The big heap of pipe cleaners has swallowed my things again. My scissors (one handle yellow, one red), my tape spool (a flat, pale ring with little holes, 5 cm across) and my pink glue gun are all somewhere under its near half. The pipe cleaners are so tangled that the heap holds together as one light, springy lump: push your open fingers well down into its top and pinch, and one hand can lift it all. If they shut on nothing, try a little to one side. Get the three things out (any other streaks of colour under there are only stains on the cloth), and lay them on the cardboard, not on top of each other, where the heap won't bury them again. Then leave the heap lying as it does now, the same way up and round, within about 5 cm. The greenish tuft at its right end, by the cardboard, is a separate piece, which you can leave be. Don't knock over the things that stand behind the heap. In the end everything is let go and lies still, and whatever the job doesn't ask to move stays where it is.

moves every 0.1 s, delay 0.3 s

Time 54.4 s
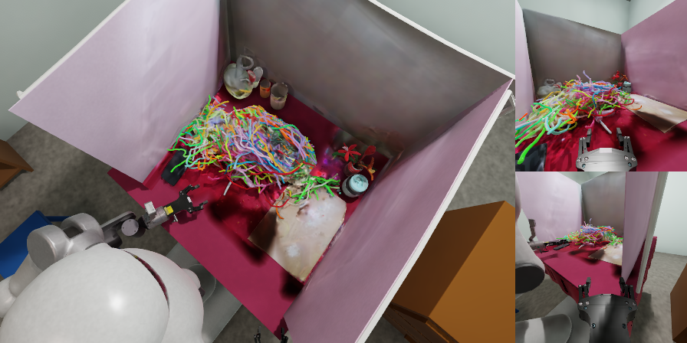C576 R514760182506509599599511493070e464692108 L453760294587509549549500413061e345710220

R479490528502498504500
R486489530501498505500
R491489533500498505500
R492488533501498504500
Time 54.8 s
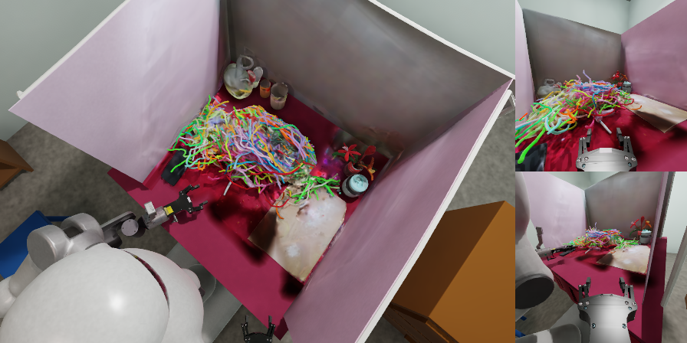C576 R504757192504506600599516495070e461689108 L453760294587509549549500413061e345710220

R494489533501498504500
R496489535500498504500
R497488535500498504500e496509505
R497488535500498504500e497512505
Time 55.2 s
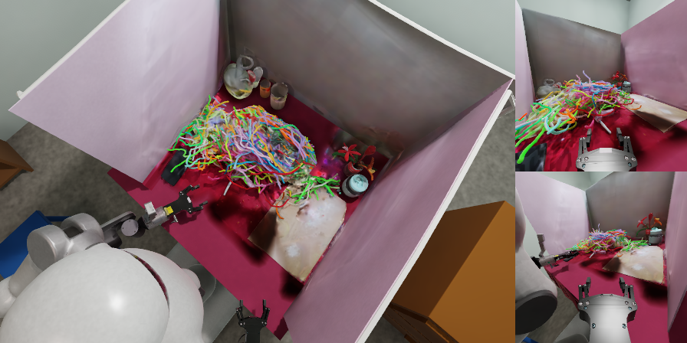C576 R500754205500507600597523498070e459689109 L453760294587509549549500413061e345710220

R499488535500499504500
R498488535500498504500
R497488535500497504500
R497487535500497504500
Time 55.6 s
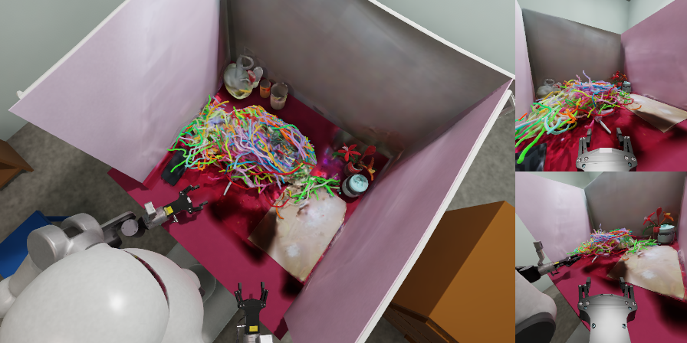C576 R499750219497508600595530500070e459693110 L453760293587509549549500413061e345710220

R497487535500497504500
R497487535500497504500
R497487536500498503500
R497487535500498503500
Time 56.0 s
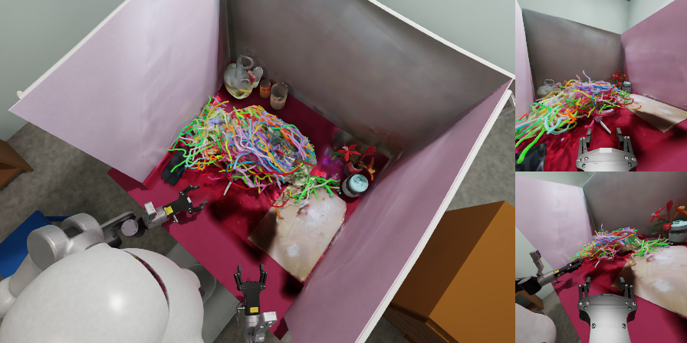C576 R498746233494510599593537502070e462699112 L453760293587509549549500413061e345710220

R497487535500497503500
R498487536500497503500
R499486536500498503500
R499486536499498502500
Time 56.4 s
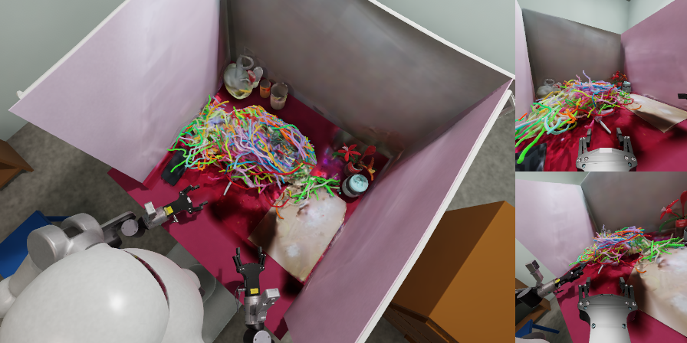C576 R497743247490512599590543504070e467709116 L453760293587509549549500413061e345710220

R499486536499498502500
R499486536499498501500
R500486536499498501500
R500486536499498501500
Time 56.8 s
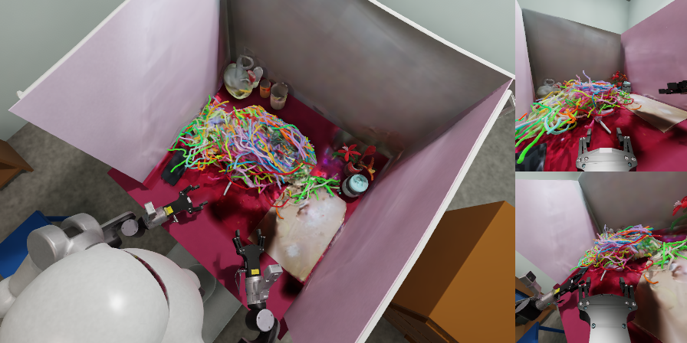C576 R496739261486515598588547505070e473720124 L453760293587509549549500413061e345710220

R500487536498498500500
R500487536498498499500
R501487537498498499500
R501488536497498499500
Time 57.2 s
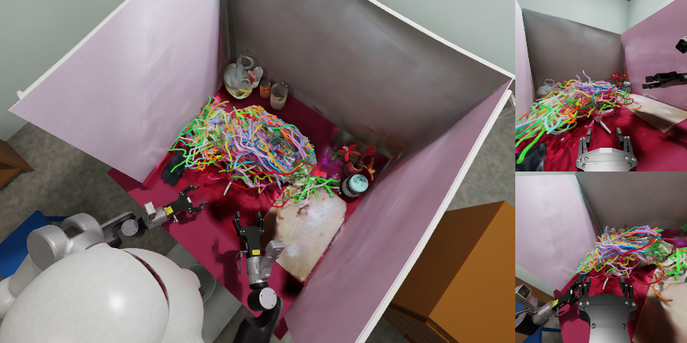C576 R496736275483519597587549506070e478731138 L453760293587509549549500413061e345710220

R501487537497498499500
R501487537496498498500
R501487536496498497500
R502486537496497496500e525502547
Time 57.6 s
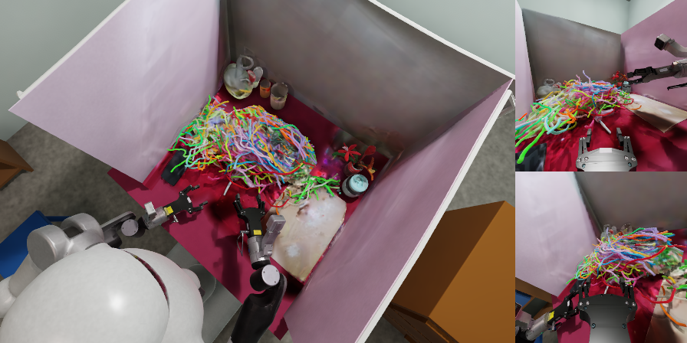C576 R496733289481525595587549505070e484739155 L453760293587509549549500413061e345710220

R502488537495497496500e528498547
R503488536495498495500
R502488536495498495500
R502489537494497494500e524486547
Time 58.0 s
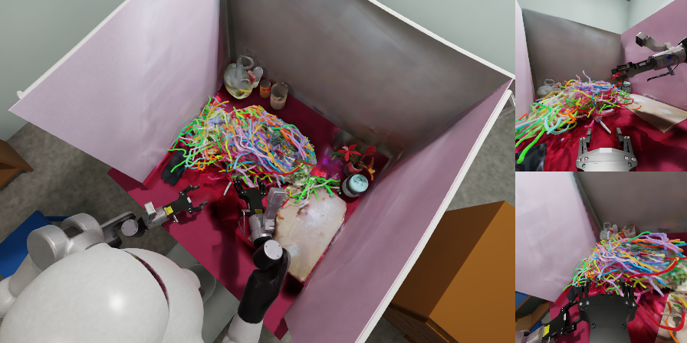C576 R496730304479534592589546504070e490741174 L453760293587509549549500413061e345710220

R503489537493497494500e527482545
R505490536493497492500
R504489537493497491500
R504490536492498491500
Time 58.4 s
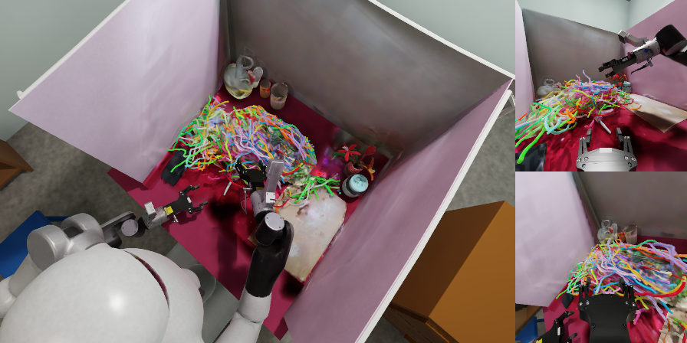C576 R497728318478545587592540502070e499737193 L453760293587509549549500413061e345710220

R505490535492497490500
R507491532492497489500
R508492527493498490500
R505493519496499494500
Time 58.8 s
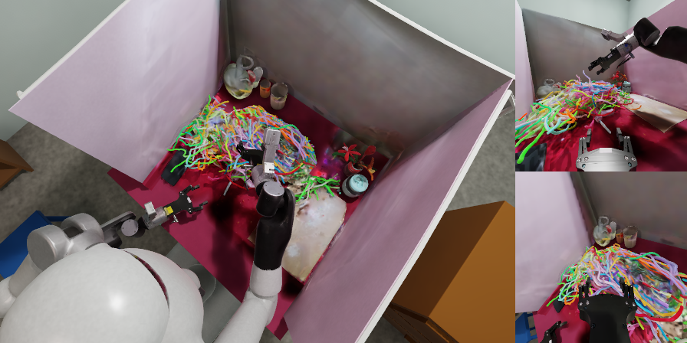C576 R498726332481558579596530502070e509726211 L453760293587509549549500413061e345710220

R503495515496499495500
R502497514495499495500e512471515
R504495513497499494500e512471514
R507496511498499494500
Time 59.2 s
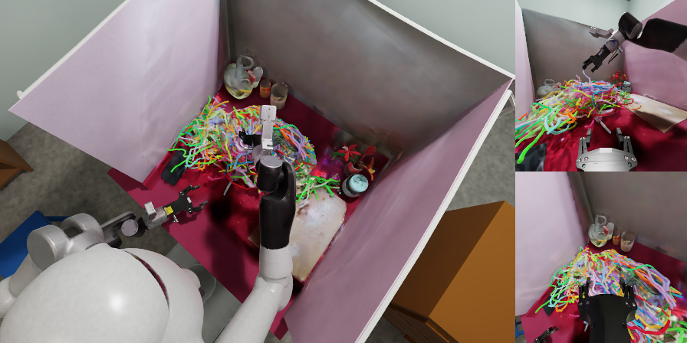C576 R501724342485567573598519502070e516712222 L453760293587509549549500413061e345710220

R504498508497499497500
R502497508498500497500
R501497508498500497500e507479507
R500498507498499497500e509475507
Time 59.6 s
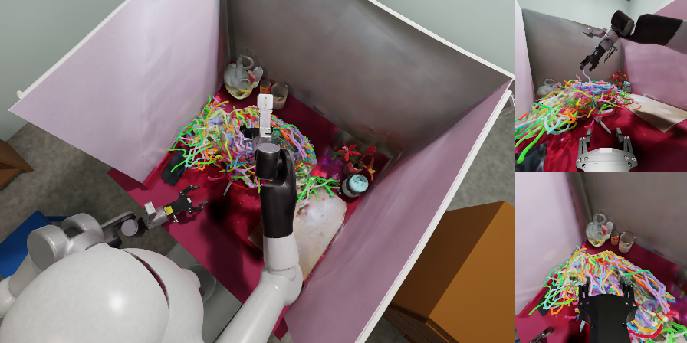C576 R502724347488571569599513503070e519702227 L453760293587509549549500413061e345710220

R508497506498500495500
R504498504
R500499502
R500500500
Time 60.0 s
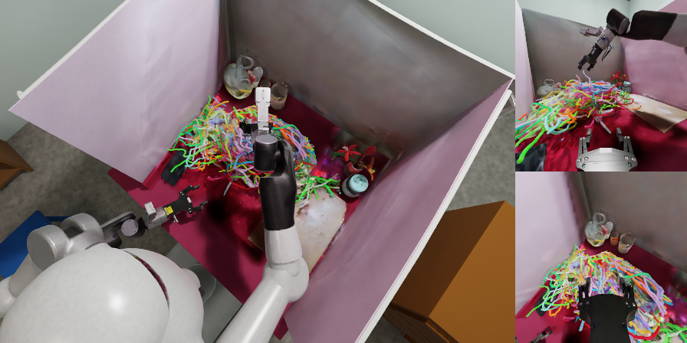C576 R502723349491574567599510503070e520695230 L453760293587509549549500413061e345710220

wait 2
R498508499497500499500
R497517498493499498500
R497525499494499498500
R499529500
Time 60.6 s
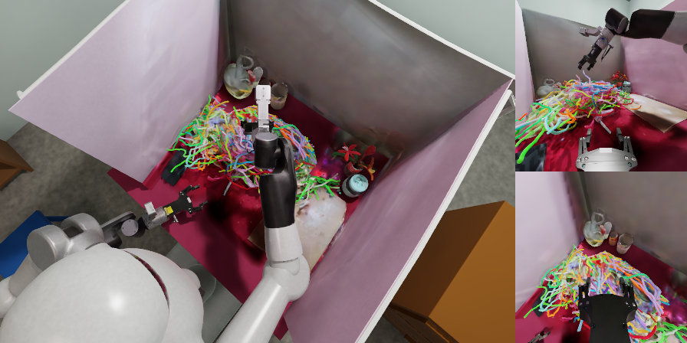C576 R503724350492575566600509503070e520693231 L453760293587509549549500413061e345710220

R499533499e506500497
R500535498e507498496
R508529499
R503525499
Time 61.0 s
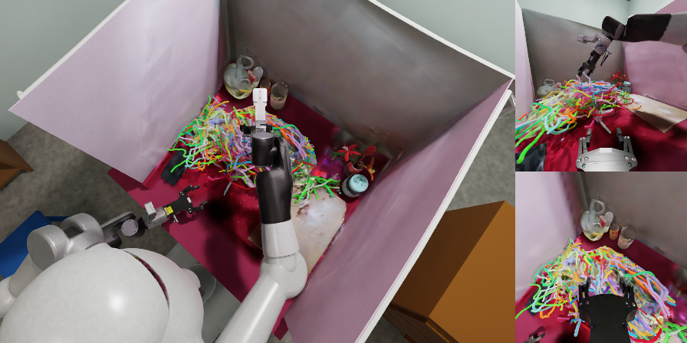C576 R501734350492578562600508504070e518693232 L453760293587509549549500413061e345710220

R501515499499500500460
R499506498499500500460
R500502499500500499460
R502502499499501499460
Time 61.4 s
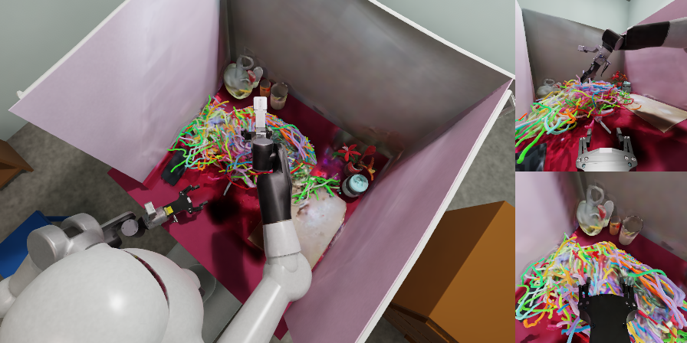C576 R502744350493579561600507503064e520694231 L453760293587509549549500413061e345710220

R503503499499501500466
R503503498499500500466
R503503498499500500466
R502489499
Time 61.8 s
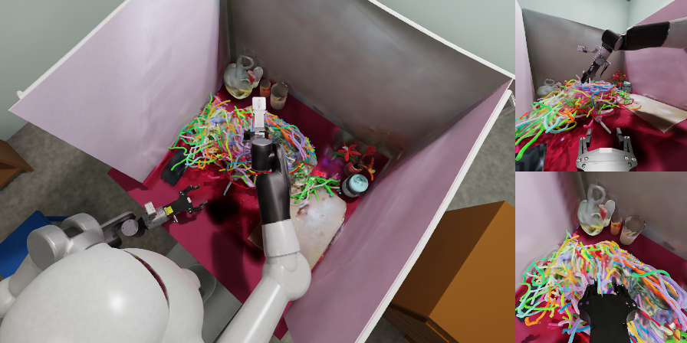C576 R501744350493579561600507503034e519694231 L453760293587509549549500413061e345710220

R502476499
R499456502e509477503
R497441504e509470504
R501435504503500498490
